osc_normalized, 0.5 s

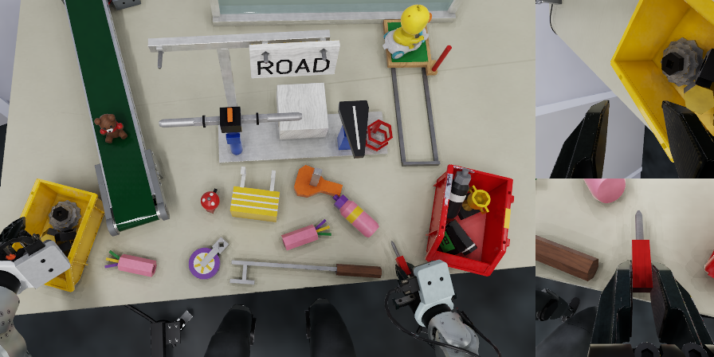R 202 -228 24, 75 24 -62, 29 -96 -2, 12. L 262 394 124, 80 7 -60, -57 -24 -78, 36. Camera 138 14 821, 28 0 -96, -2 -100 0

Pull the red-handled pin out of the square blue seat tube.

[0.005, -0.004, -0.056, 0.000, 0.000, 0.000, 1.00, 0.000, 0.000, 0.000, 0.000, 0.000, 0.000, 0.10]
